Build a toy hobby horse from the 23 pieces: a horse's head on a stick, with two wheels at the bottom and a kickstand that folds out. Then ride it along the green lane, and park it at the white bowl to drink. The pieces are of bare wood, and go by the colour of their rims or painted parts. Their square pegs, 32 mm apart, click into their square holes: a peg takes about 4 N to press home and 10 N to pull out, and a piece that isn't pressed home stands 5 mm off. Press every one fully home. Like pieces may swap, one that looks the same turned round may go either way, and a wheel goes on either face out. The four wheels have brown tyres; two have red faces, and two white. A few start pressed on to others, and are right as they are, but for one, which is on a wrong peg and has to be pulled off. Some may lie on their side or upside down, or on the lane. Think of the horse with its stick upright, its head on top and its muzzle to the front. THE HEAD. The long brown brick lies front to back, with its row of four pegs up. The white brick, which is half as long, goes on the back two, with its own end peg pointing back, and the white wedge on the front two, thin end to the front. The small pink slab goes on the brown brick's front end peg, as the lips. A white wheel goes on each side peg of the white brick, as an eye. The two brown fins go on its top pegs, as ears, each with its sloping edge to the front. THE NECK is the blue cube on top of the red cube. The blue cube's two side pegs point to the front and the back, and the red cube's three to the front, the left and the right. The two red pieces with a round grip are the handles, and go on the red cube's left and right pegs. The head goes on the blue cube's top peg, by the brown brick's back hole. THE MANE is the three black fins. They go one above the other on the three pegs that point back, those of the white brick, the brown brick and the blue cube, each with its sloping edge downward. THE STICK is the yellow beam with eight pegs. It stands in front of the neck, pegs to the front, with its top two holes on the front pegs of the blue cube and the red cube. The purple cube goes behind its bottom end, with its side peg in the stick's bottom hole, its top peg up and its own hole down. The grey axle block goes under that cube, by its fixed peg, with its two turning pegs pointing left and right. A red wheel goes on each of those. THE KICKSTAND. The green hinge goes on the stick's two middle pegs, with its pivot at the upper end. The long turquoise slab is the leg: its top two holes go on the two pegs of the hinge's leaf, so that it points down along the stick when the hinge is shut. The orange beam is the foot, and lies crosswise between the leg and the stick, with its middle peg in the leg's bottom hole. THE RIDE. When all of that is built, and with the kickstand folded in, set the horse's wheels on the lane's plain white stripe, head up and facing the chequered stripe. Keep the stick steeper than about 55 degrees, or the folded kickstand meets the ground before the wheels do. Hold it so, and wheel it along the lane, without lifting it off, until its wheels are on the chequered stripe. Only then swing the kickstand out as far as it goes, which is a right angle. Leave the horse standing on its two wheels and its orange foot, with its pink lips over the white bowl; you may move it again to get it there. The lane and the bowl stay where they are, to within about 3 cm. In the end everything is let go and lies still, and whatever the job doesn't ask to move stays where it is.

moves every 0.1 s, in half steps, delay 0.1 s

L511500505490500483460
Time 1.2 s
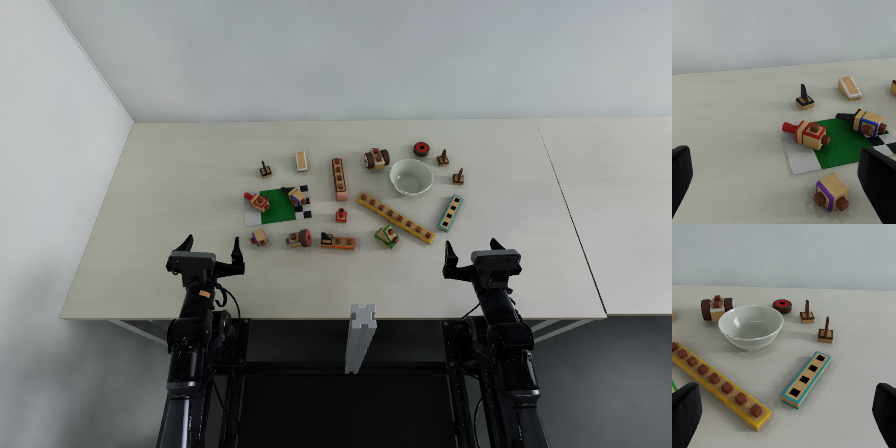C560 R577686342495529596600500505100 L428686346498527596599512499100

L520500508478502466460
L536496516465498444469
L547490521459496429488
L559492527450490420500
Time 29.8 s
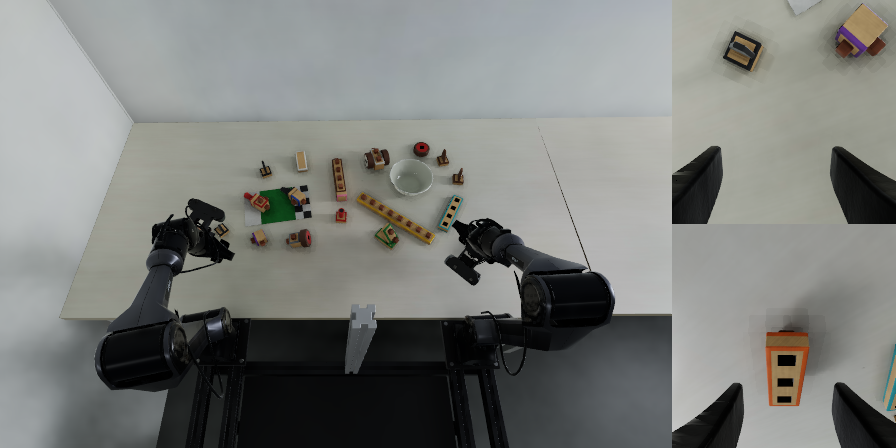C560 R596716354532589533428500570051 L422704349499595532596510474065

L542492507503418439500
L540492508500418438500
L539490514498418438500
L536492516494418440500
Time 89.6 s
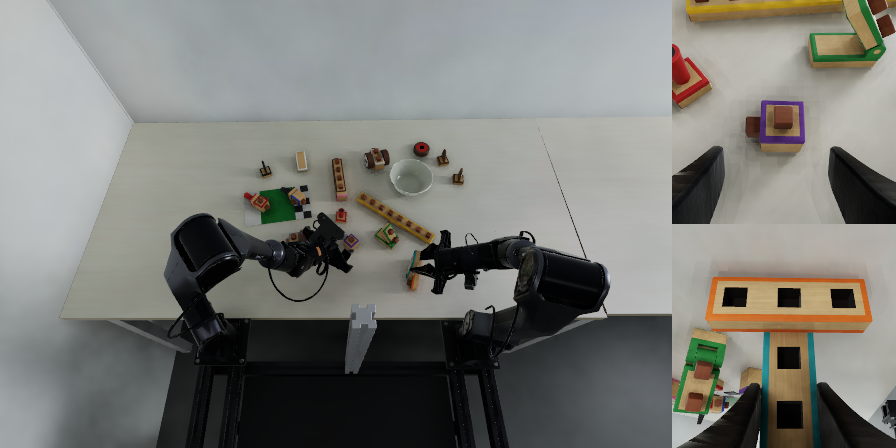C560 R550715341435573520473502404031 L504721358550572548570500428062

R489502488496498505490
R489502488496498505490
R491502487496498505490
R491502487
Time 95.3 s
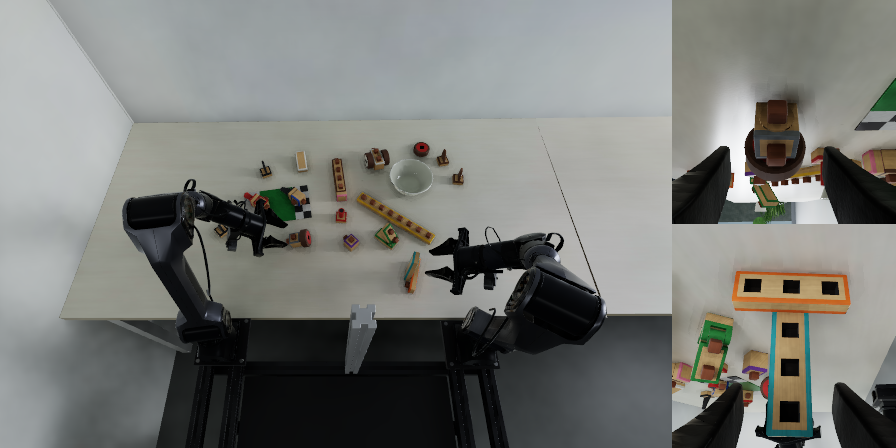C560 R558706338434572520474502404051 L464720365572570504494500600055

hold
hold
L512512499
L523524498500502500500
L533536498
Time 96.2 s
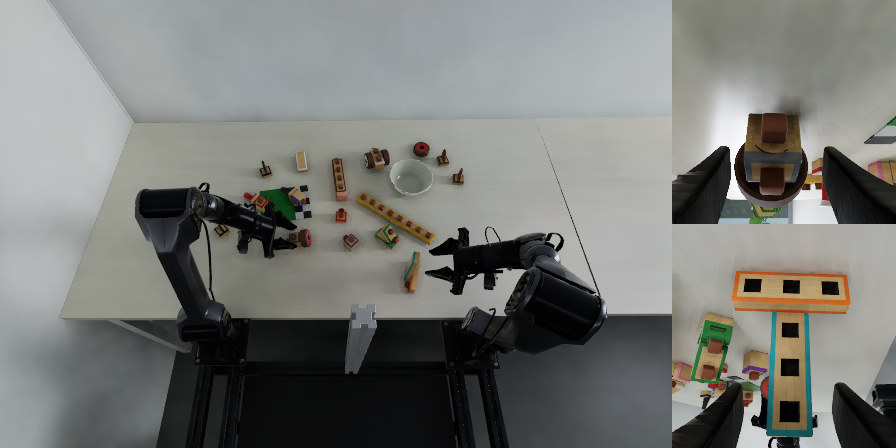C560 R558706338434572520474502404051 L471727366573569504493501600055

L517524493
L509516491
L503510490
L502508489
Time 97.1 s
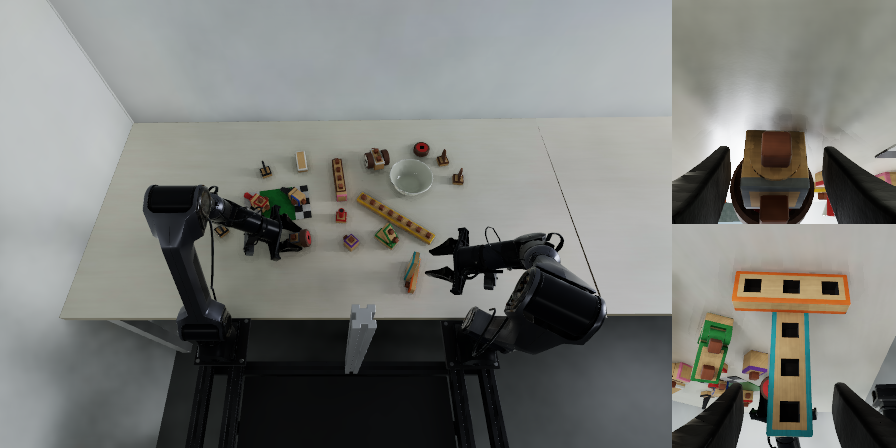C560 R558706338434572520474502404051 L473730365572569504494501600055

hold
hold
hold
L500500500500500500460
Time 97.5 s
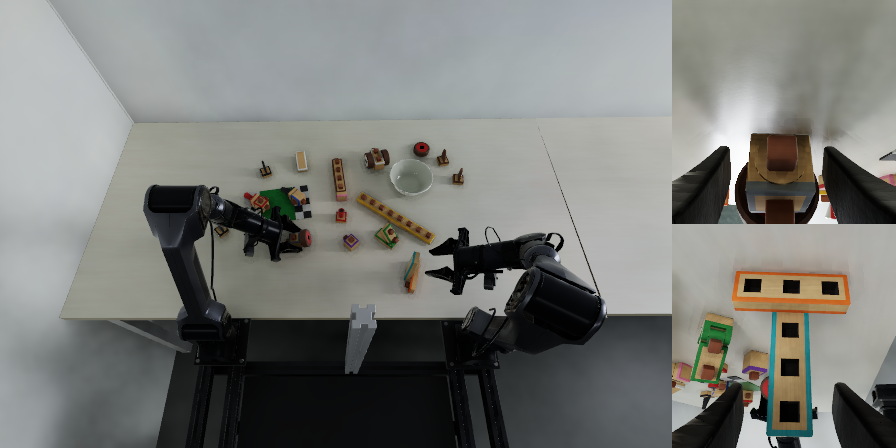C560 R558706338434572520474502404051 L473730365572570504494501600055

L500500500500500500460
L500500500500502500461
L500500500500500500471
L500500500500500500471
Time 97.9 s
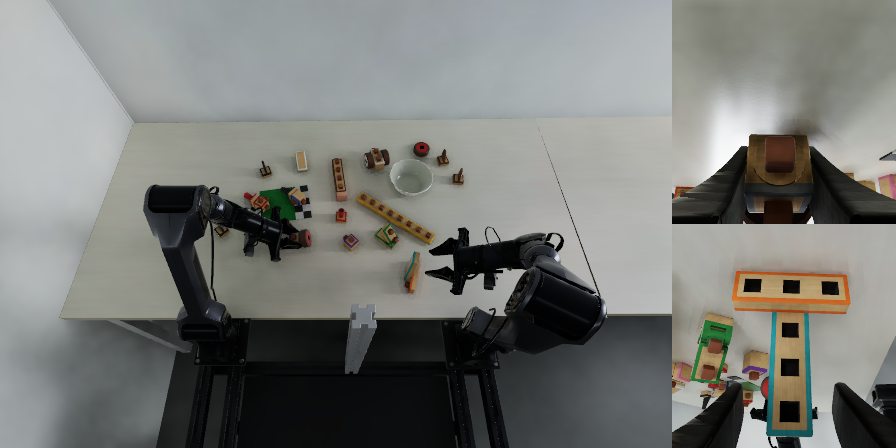C560 R558706338434572520474502404051 L473730365572570504494501600031

L500500500500502500471
L500486500
L500474503500500500490
L500446500503502500490
L502420499506502501490
L494422485523516515490
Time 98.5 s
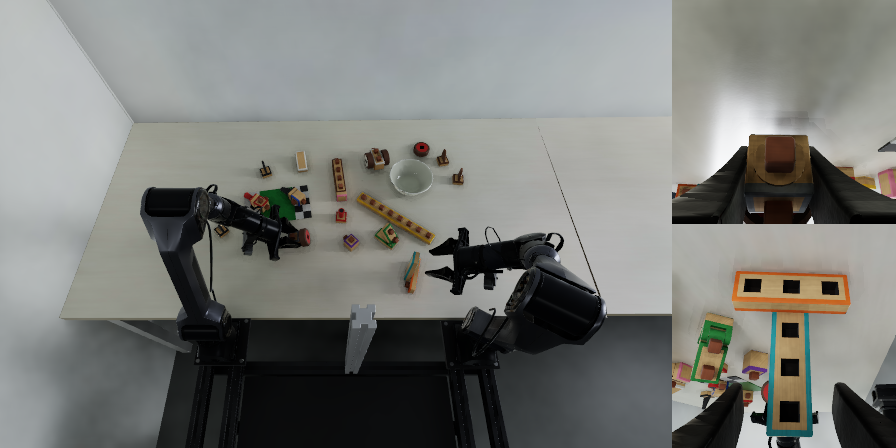C560 R558706338434572520474502404051 L472724365571571504494500600031

L485436472538528529490
L472456468550538543490
L462472471558542550490
L458480486561544552490
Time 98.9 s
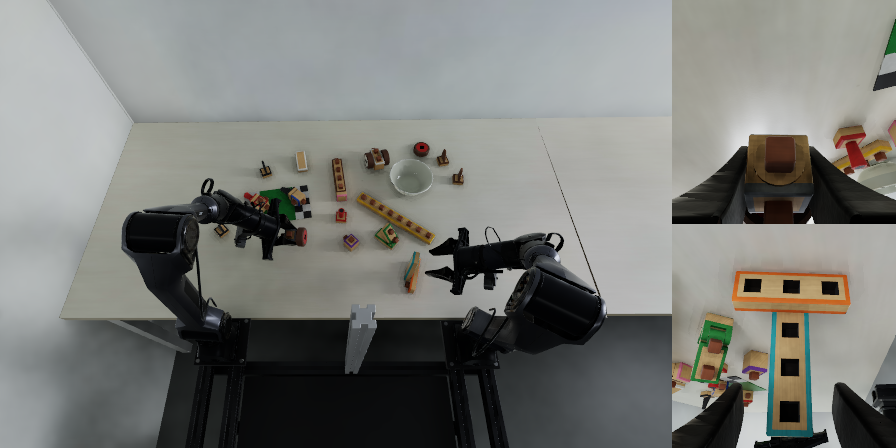C560 R558706338434572520474502404051 L470715360557581510516476596031

L454482498563544551490
L457484516563548551490
L461486528565550550490
L473486541565554550490
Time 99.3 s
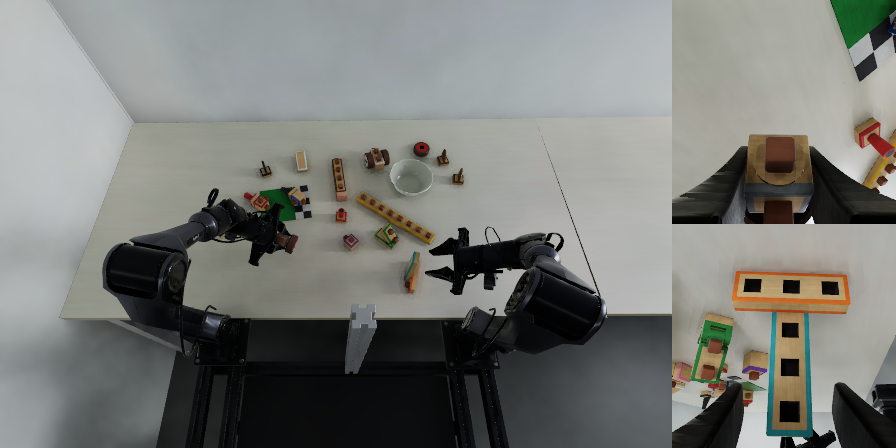C560 R558706338434572520474502404051 L463714359538589525550457575031

L481486550564556548490
L501482556562560546490
L514476558563562544490
L536468558563566536490
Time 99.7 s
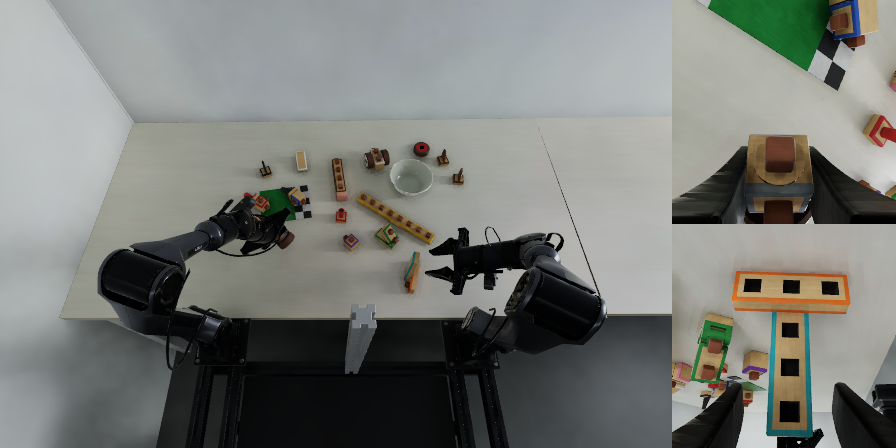C560 R558706338434572520474502404051 L462713365527586543581456538031

L554462555562568532490
L573456544563570526490
L587452536562572522490
L604448519562574518490
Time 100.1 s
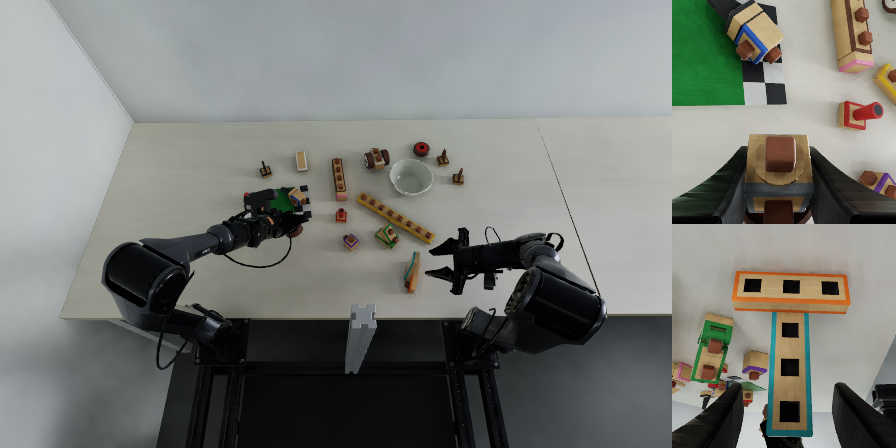C560 R558706338434572520474502404051 L472709372533575557594467489031

L618444504559576510490
L630448483556578507490
L637452469554580503490
L641468446548584502490
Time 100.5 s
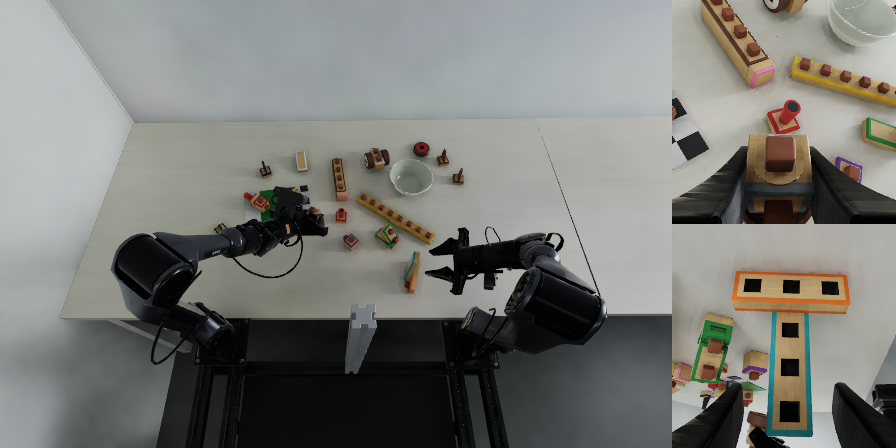C560 R558706338434572520474502404051 L489704371552563558583480448031

L642480431543584499490
L637498413535582497490
L629508401528582495490
L612524391520576493490
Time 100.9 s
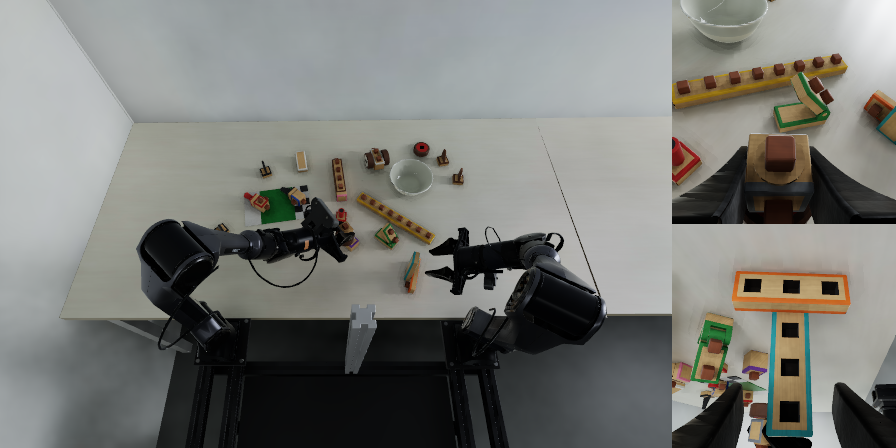C560 R558706338434572520474502404051 L512706356576555536545497411031

L598534386514574492490
L578544393507564493490
L563548402504556492490
L542542435501536492490
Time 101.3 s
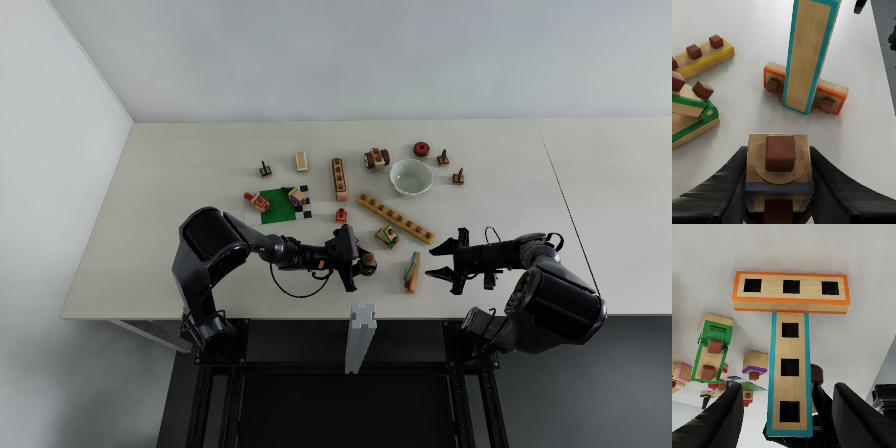C560 R558706338434572520474502404051 L525717338584554507509499400031

L528534468503520490490
L519518492503510490490
L517508503503504490490
L516498508503500490490
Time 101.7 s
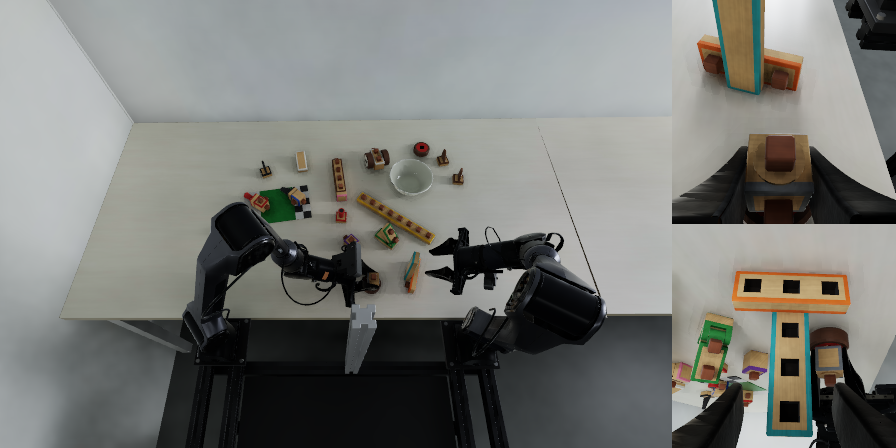C560 R558706338434572520474502404051 L526724332584554498499499400031

L513496511503498493490
L510498510501498494490
L509500509
L506500508
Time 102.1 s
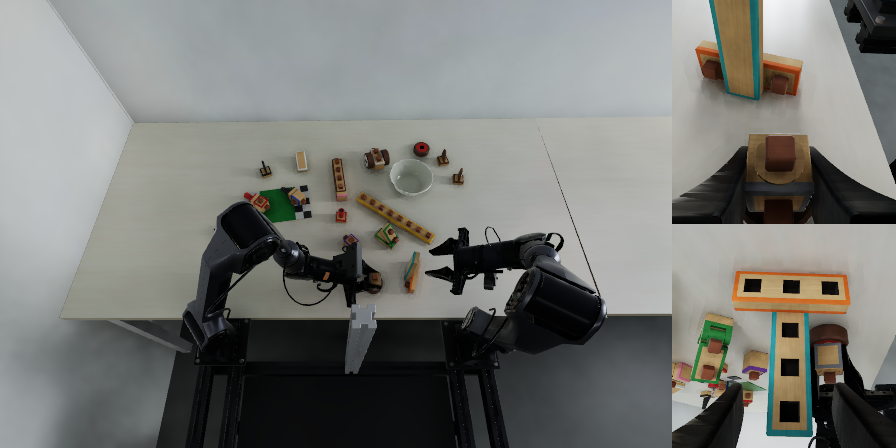C560 R558706338434572520474502404051 L528724332586552498498500400031

L504500509
L504500509
L504500509
L504500509
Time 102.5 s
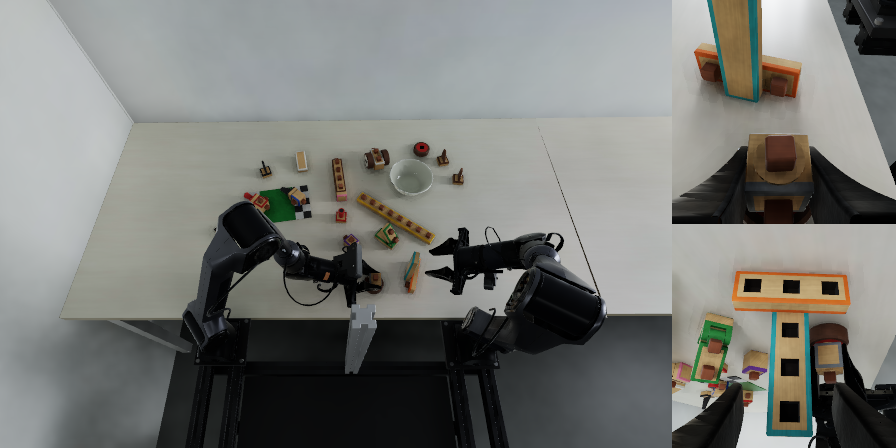C560 R558706338434572520474502404051 L528724333586551498498500400031

L503500508
L501500504
hold
hold
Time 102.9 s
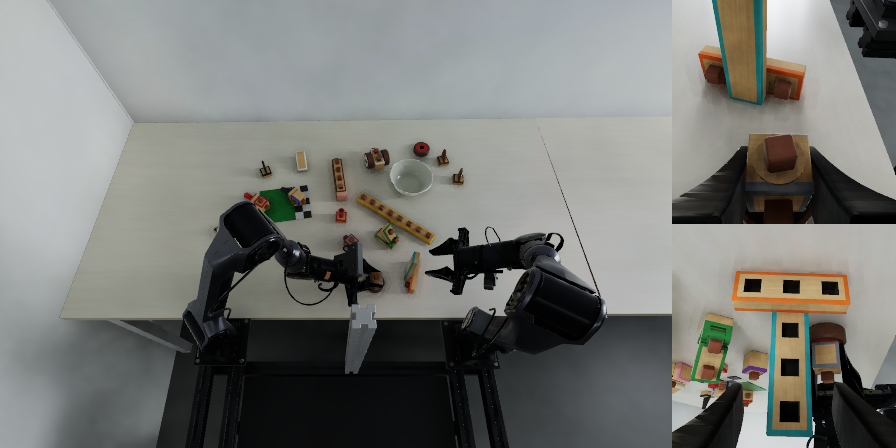C560 R558706338434572520474502404051 L528724333586551499499500400031

hold
L498500501500500500522
L498500501500500500522
L500500500500500500517
L502494499
L503494500
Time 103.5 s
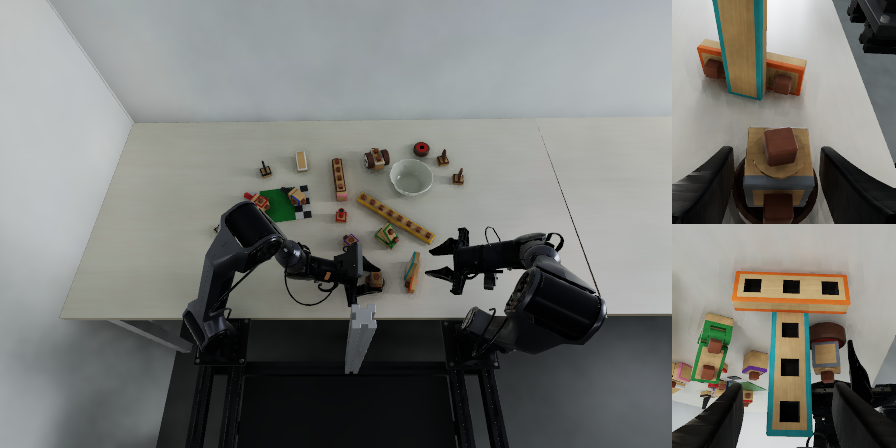C560 R558706338434572520474502404051 L528725333586552499499499400051

L503494500
L501494502
R500500500500500500466 L490488500
R500500500500500500466 L480482499
R502500503502500499481 L459472497
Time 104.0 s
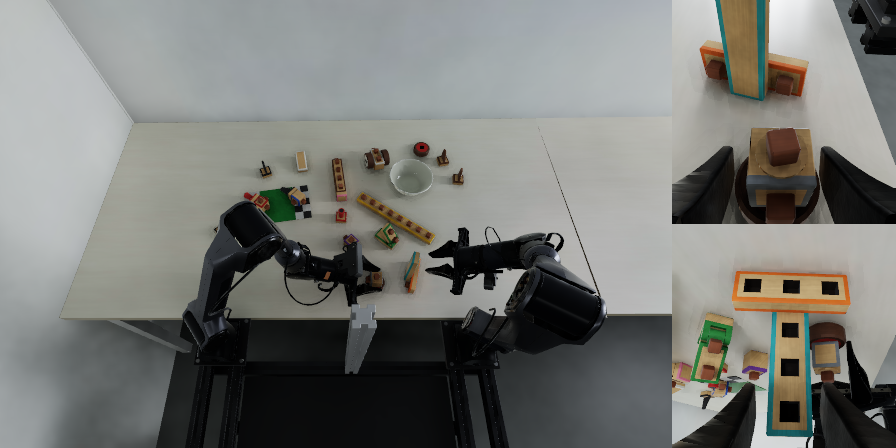C560 R558706338434572520474502404020 L527724334586551500500500400051

R505500504502498496500 L444466493
R526492519516488484500 L446468489
R546484534528478473500 L456474490
R559480539538460461500 L473484490
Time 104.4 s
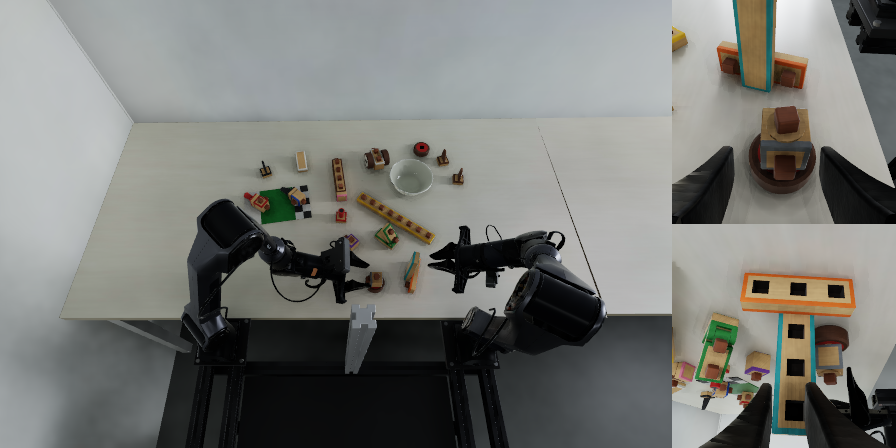C560 R561704340437575521478509403018 L519719334586551501500501400051

R565478537542448453500 L486490490
R557488521539436451500 L493494490
R547496508533428450500 L496496491
R531508495525422455500 L499496491
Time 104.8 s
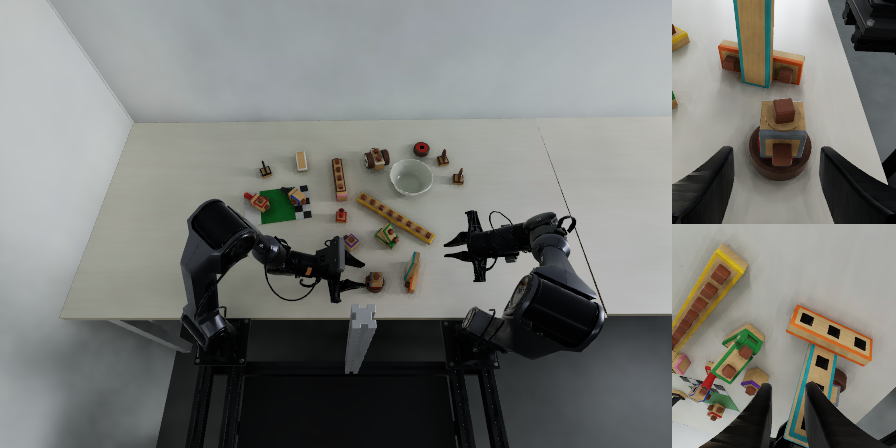C560 R569701344449583521509530405018 L517718334586551500500501400051

R519514489520418459500 L499496491
R509510496519414462500 L499496491
R502506503519412464500 L500496493
R494496519523412467500 L499496496
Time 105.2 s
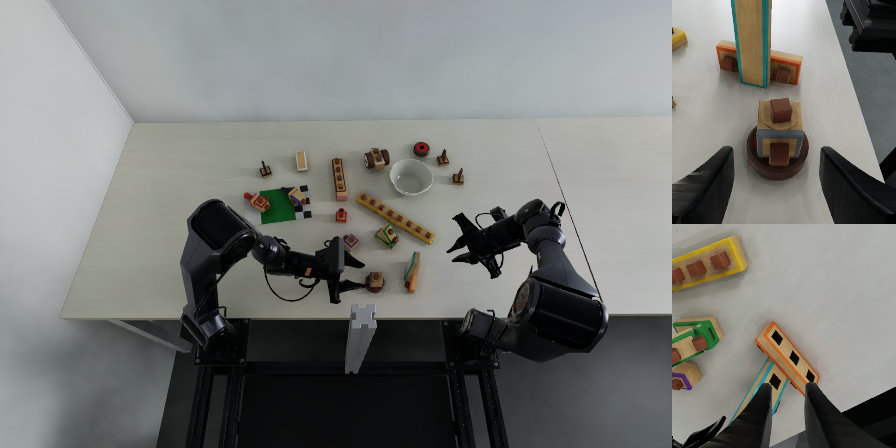C560 R571702341462592508562532429018 L517718333586551499499500400051

R486492529522412469500
R475486537525412473500
R465482544526412474500
R454482552524412475500
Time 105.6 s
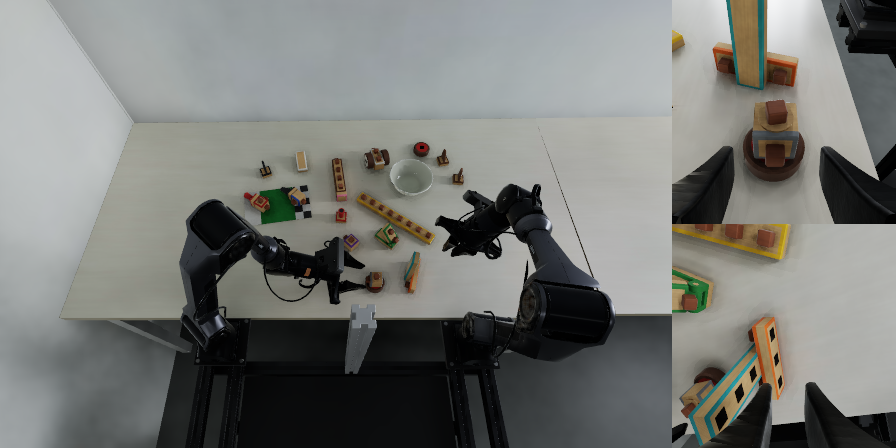C560 R568700344472596503590527466018 L517718333586551499499500400051

R447484560524412475500
R434492566520410476500
R425500570518410477500
R412518570514412478500
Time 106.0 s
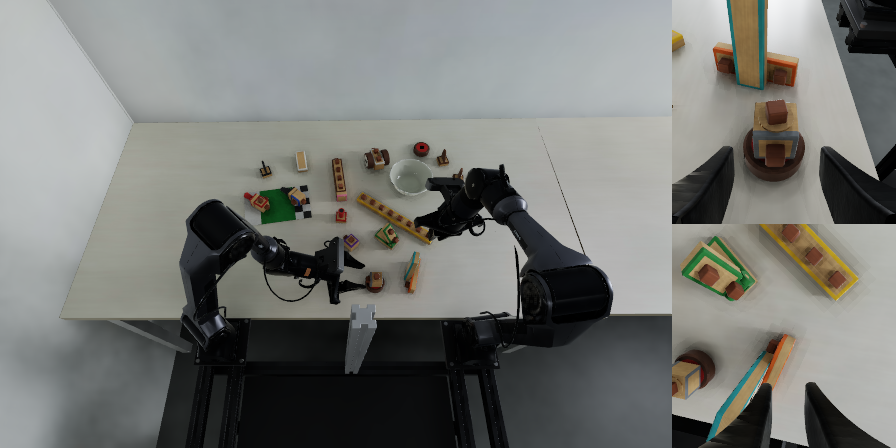C560 R559698353483598502597517517018 L517718333586551499499500400051

R402532569509414479500
R405544560505424479500
R412550553504434482500
R432546539502450486500
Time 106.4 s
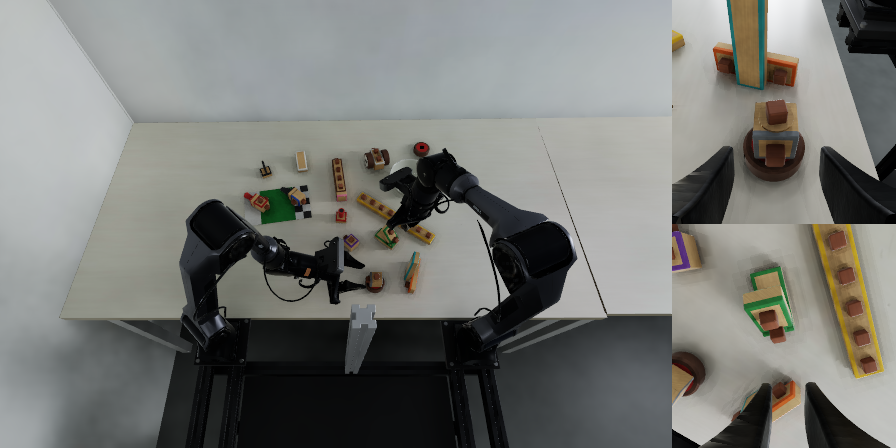C560 R544703362493600499580506560018 L517718333586551499499500400051

R445540529503462490500
R467526519504476495500
R480514514503486498500
R490506510503492500500
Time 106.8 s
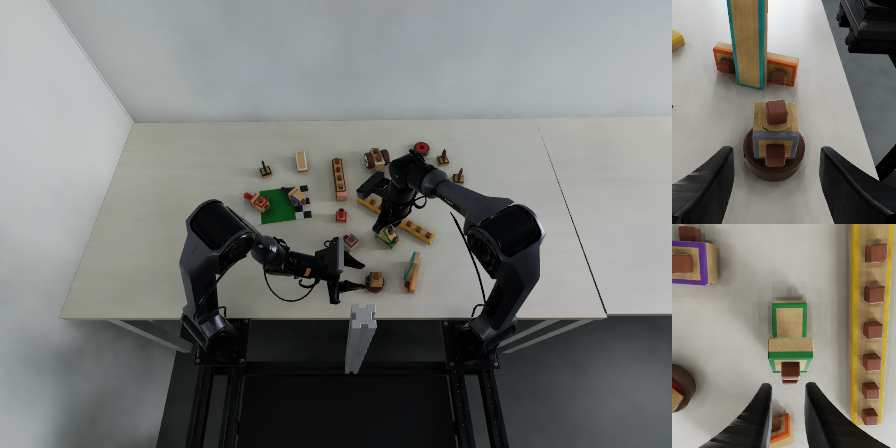C560 R537709365499600498567502574018 L517718333586551499499500400051

R493504510503494500500
R493504507
R493504507
R493504505
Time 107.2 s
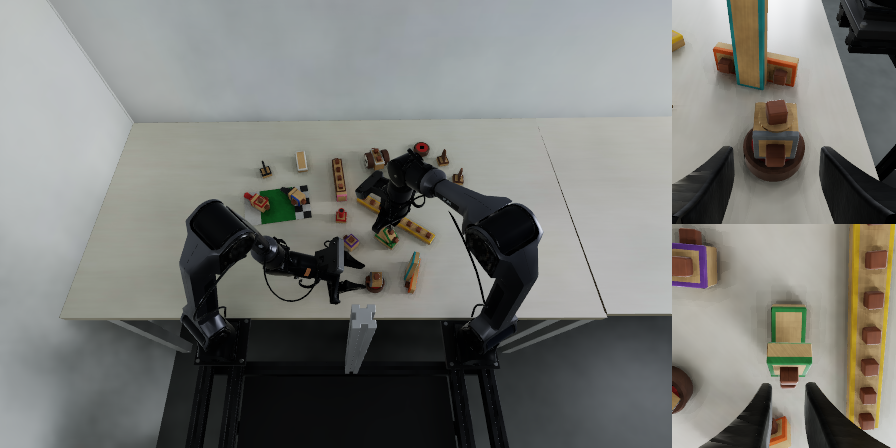C560 R536709366499600498566502575018 L517718333586551499499500400051

R495502503
R497502502
hold
hold
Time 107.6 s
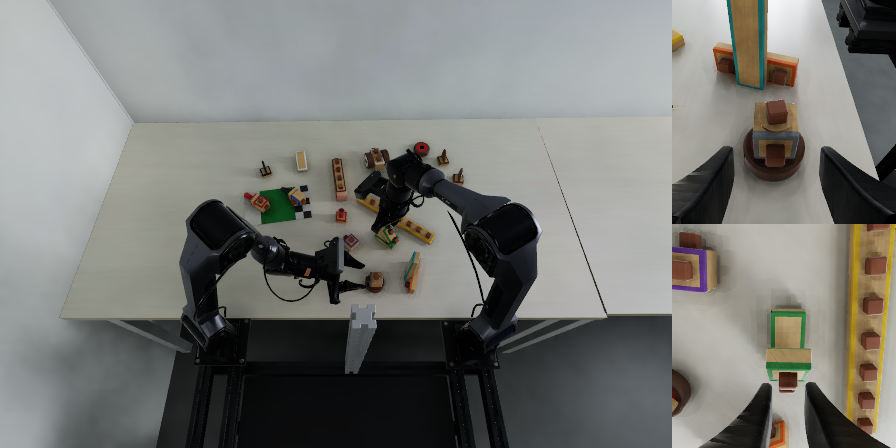C560 R536709366499600499565501576018 L517718333586551499499500400051

hold
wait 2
R501512502502504499500
R501524504
R501530502
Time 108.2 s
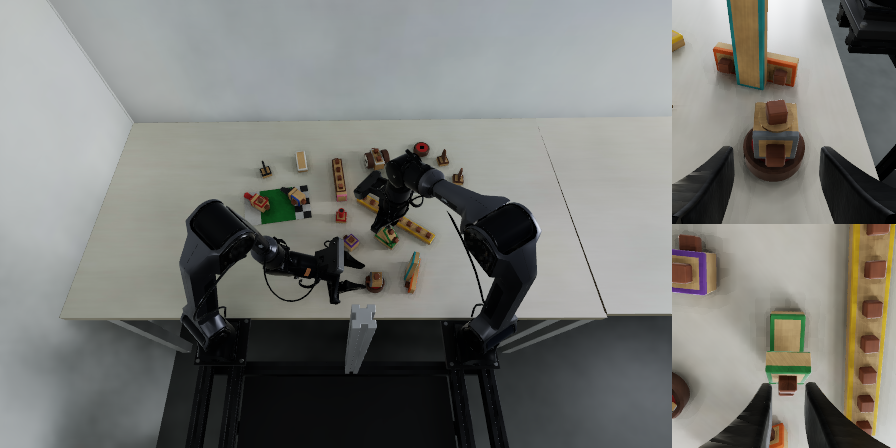C560 R535710368499600500565500576018 L517718333586551499499500400051

R502534496
R504530492
R506526491
R503522493496504498500
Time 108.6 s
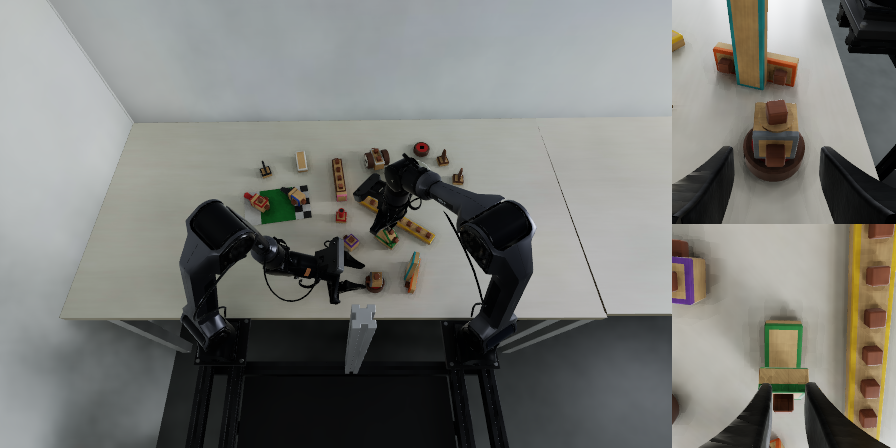C560 R536714368499600501566500576018 L517718333586551499499500400051

R501518494496504498500
R498520497496504498500
R496522498496504498500
R494526499495504496500
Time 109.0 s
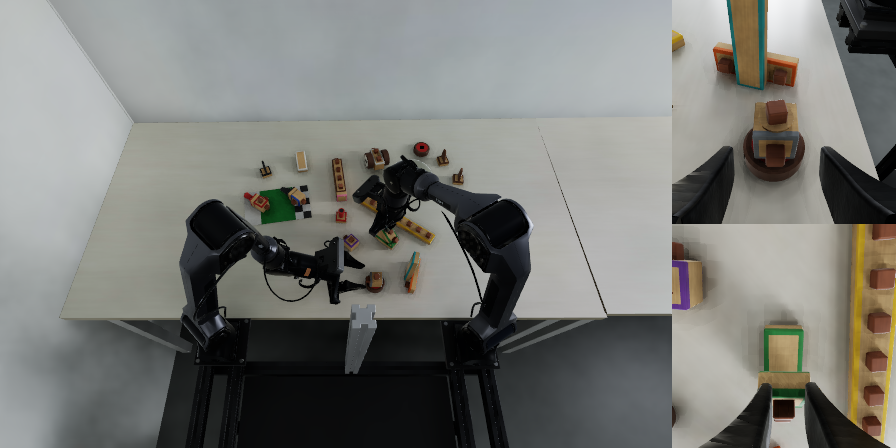C560 R535716369499600501566500575018 L517718333586551499499500400051

R496528498493504497500
R498530497493504497500
R498530497493504497500
R496530498496504498500
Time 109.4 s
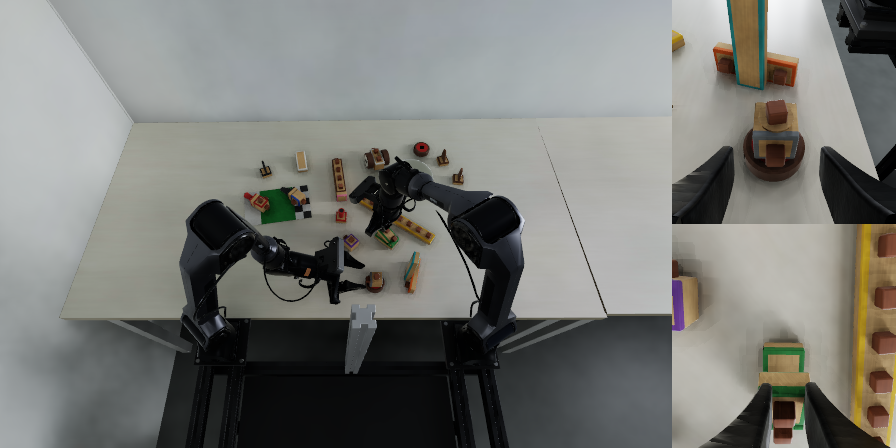C560 R533720370500600501566500576018 L517718333586551499499500400051

R495528496496504498500
R497528495496504498500
R501530494494504499500
R503528493494504499500
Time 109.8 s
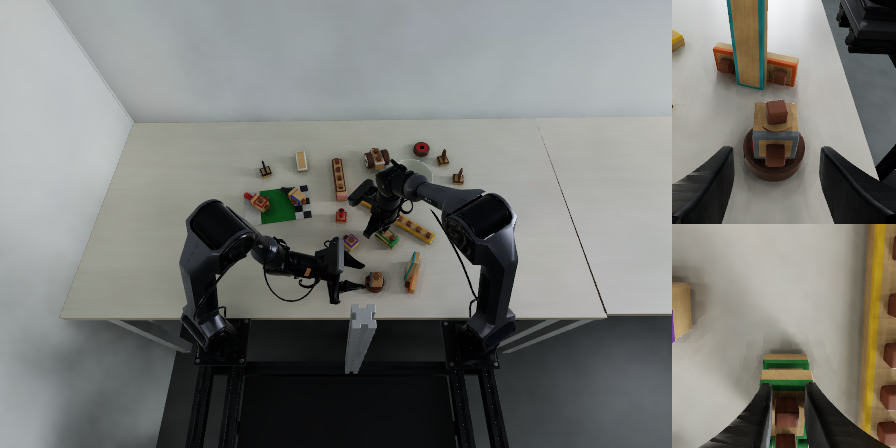C560 R532724370500600500566500575018 L517718333586551499499500400051

R503526490496504498500
R505522489496504498500
R504524488493504497500
R505522489493504497500
